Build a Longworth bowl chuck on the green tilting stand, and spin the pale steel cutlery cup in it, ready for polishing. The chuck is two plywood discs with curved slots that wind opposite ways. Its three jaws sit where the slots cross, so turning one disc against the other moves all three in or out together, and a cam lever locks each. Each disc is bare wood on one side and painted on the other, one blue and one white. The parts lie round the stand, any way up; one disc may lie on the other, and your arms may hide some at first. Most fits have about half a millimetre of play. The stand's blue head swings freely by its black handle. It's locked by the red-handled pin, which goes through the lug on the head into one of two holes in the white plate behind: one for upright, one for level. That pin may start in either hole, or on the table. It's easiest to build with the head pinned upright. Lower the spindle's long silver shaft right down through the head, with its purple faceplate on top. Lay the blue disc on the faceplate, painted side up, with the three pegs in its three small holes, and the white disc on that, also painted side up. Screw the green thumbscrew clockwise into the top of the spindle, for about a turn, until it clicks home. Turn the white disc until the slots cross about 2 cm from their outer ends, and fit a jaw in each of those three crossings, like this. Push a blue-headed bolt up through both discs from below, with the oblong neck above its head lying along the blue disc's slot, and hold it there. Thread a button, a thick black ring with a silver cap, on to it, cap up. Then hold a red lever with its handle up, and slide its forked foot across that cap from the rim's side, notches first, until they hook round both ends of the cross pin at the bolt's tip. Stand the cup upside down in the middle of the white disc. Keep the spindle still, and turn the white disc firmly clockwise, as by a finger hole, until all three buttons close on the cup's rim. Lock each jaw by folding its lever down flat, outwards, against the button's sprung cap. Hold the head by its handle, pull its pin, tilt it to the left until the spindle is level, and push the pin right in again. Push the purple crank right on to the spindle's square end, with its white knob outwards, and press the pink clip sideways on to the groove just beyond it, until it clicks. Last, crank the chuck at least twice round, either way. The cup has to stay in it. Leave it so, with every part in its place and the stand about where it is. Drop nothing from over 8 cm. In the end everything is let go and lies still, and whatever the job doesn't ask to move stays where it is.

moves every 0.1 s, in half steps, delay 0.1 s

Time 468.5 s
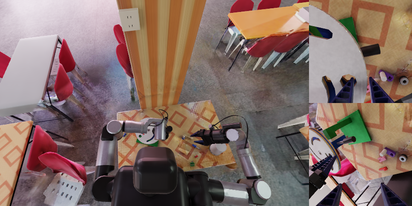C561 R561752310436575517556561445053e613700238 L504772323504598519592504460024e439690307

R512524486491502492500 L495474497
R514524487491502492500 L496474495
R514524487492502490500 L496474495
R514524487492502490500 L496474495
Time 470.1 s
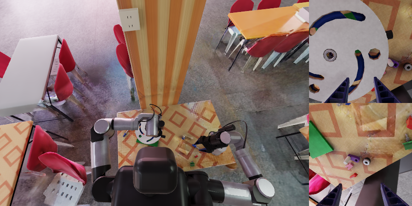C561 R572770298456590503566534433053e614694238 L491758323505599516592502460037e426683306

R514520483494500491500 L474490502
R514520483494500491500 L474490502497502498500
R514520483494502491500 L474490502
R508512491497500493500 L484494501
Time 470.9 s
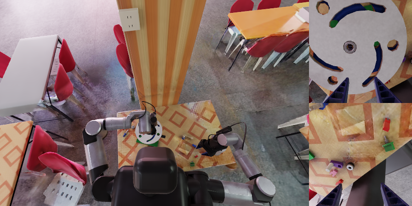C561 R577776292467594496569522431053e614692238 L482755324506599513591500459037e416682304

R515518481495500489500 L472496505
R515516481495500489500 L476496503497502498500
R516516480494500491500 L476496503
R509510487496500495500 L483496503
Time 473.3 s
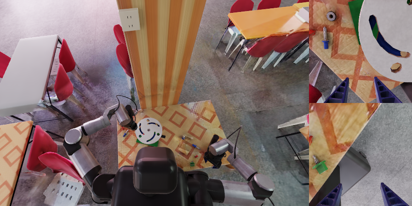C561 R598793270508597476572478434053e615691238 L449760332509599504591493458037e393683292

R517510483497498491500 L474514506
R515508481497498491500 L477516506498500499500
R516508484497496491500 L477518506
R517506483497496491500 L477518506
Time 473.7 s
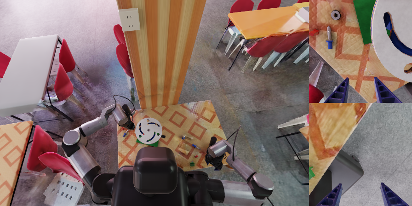C561 R602794266515596475572472436053e615692238 L445763333510599504590493458037e391684291

R516506484497496491500 L475518505
R517508483497496491500 L475518505497500501500
R516508484498496492500 L475518505
R514506483497496491500 L478518504
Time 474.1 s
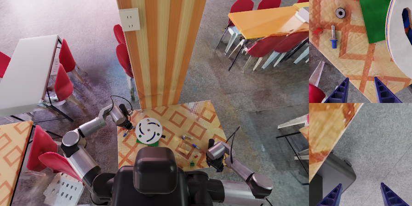C561 R606796263522594474571466439053e614693238 L440767334510600503590492457037e390686290

R514506483497496491500 L481520504
R514506487498496492500 L481522504
R516506487498496492500 L479524502
R516506484498496492500 L478524504
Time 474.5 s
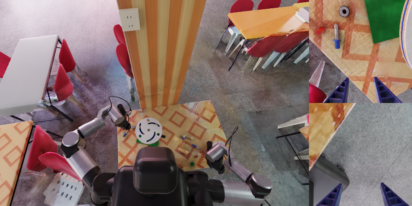C561 R609797261530592473571460442053e614694237 L436771335510599502590492457037e388687289

R516504484498494489500 L478522504
R515504486498494489500 L481522504
R511506488498496492500 L481522504497500501500
R514504490498496492500 L482522502
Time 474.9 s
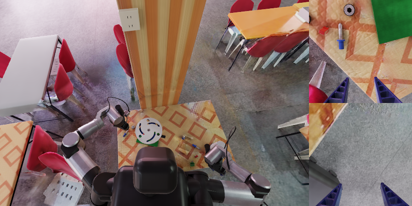C561 R613798258537589473569454445053e614695236 L432776336509600502590492457037e388689288

R514504490498494492500 L484524501
R513504492501494491500 L484526501
R511504491501494491500 L484526501
R514504487498494492500 L484526501499502502500
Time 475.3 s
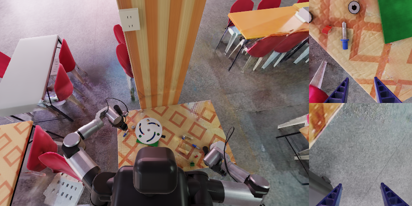C561 R616799256544586475569450448053e614697236 L429781336509600501590492458037e388691288

R512504489498494492500 L486526503
R512504489498494492500 L487526501
R510504492500494493500 L486526500
R511502495501494491500 L487528501
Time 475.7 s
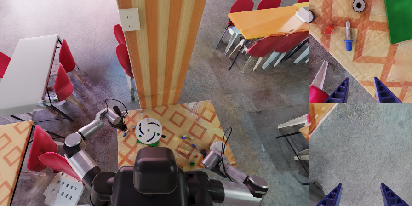C561 R619799254551583477568445451053e613699235 L426786337509600501590493457037e388693287

R509502494501494491500 L489528502
R509504494502492494500 L488528499501500503500
R511504495502492494500 L488526499
R510504492500494493500 L491526499
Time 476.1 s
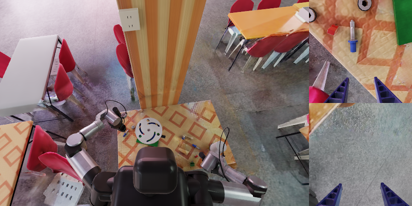C561 R621800253557580481567442454054e613700234 L423791337508600501590494457037e388696287

R507504493500494493500 L487528501
R508502496500492493500 L488530499
R506502499503492492500 L491528499499502502500
R506504499503492492500 L494528498
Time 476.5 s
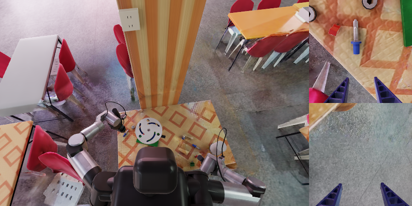C561 R623800253562577485566438457054e613702233 L421797337507600501590494456037e389699287

R505504496502492494500e499502504 L494528501
R505502496502492494500e501500506 L491530499
R506502502502492494500 L491530499501500503500
R506502502502492494500 L491530499
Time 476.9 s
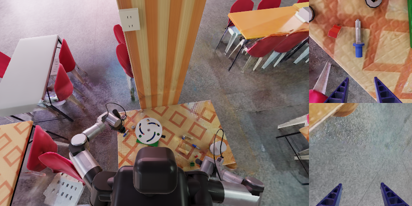C561 R625801252567574490565436460054e612703233 L419803337506600501589495456037e390702288

R503504502503492495500 L498528499
R502504501503492495500 L500528500
R501504498502492494500 L503530499
R500504500503492495500 L501530498499502502500
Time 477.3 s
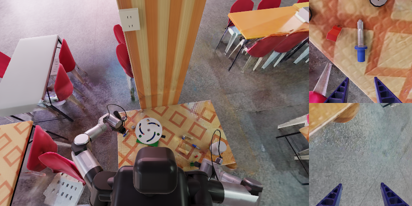C561 R626802253571571496565434463054e612705231 L419809337505600501589496455037e393706289

R501504503503492495500 L501530498
R502504501503492495500 L502530501
R502504501503492495500 L500530500
R494508508507482493500 L500518500
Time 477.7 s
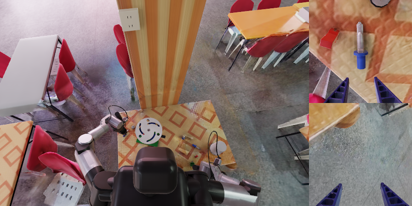C561 R626802254573568502565432465054e610708230 L420814338505600501589496455037e395708289

R489512516512472489500 L498506499
R482516509510474492500
R478514507508478496500
R478512511509480497500
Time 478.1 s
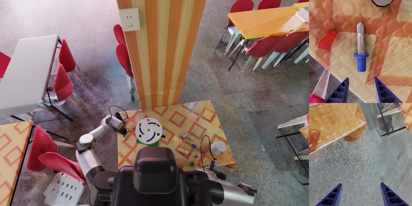C561 R623804258575563522566431471054e609711227 L420815338505600500589496455037e396709289

R485508504506488499500
R485508504504490501500
R479508512507486500500
R474512509507484500500
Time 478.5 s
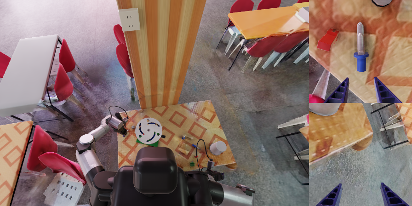C561 R619806261572561533569432474054e607714225 L420815337505600500589496455037e396709289

R475512507509484501500
R483508503504490501500
R482506502503492502500e492508480
R477506508506488502500e489508478
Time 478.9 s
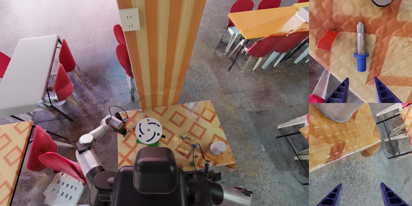C561 R614807262568559543571434478054e605716222 L420815337505600500589496455037e396709289

R475510505506488502500
R474510506508488503500
R472510505507488505500
R484506501503492502500
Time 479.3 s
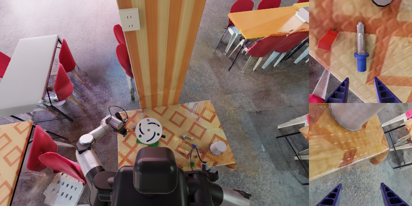C561 R609809264563558552574436481054e604718219 L420815337505600500589496455037e396709289

R482506502503494502500
R475506505505490503500
R471508504507488505500
R472508502505490503500
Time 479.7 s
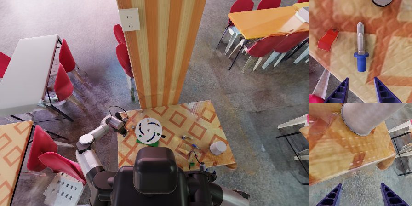C561 R605810265559557558577438483054e603719218 L420815337505600500589496455037e396709289

R472510502504490505500
R475508505507490505500e491504484
R474506502505490503500e491506484
R474506499504492505500
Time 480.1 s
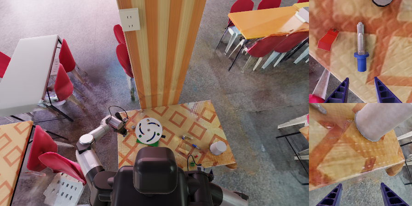C561 R599811266553556564579441487054e601720216 L420815337505600500589496455037e396709289

R472506502505492506500
R470508501505490506500
R470508501505490506500
R471508500504490505500
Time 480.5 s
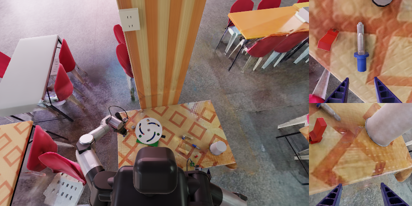C561 R593813267546555570583445489054e600721215 L420815337505600500589496455037e396709289

R478506500503494502500
R480504498504494505500
R474504499505492506500
R472506498504492505500
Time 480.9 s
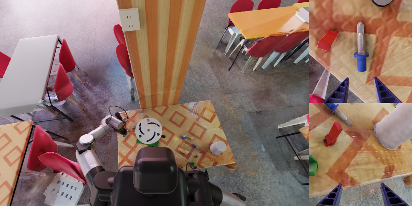C561 R589813267540554574585447492054e599723214 L420815337505600500589496455037e396709289

R470508498503492507500
R470508498505490506500
R471506500505492506500
R474506499504492505500
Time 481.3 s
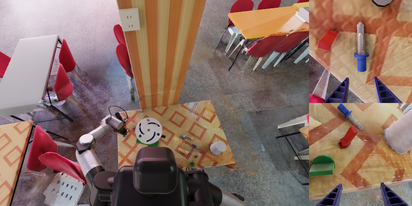C561 R583815266534553577587451495054e597724213 L420815337505600500589496455037e396709289

R477506501504492505500
R480508498502494504500
R481506499502496504500
R481504499501496506500
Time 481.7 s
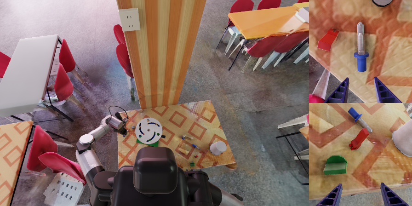C561 R578816266529553580589454498054e596725213 L420815337505600500589496455037e396709289

R484504499502496504500
R486504500502496504500
R487504498502496504500
R487502501
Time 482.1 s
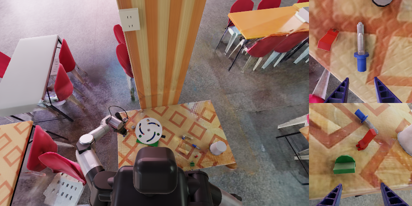C561 R576817266526552581590456500054e596726213 L420815337505600500589496455037e396709289

R488504499501496503500
R490502500
R493502500502496501500
R492502502
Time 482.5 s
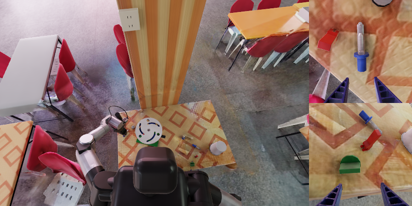C561 R574817266524552582590457501054e595726213 L420815337505600500589496455037e396709289

R490504500501498503500
R490502500
R490502500503498502500
R490502500
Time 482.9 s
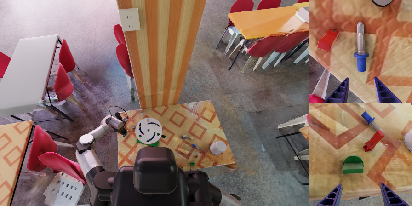C561 R573818266522551583591458502054e595727213 L420815337505600500589496455037e396709289

R491502499501496503500
R492502502
R493502500
R493502500502498501500
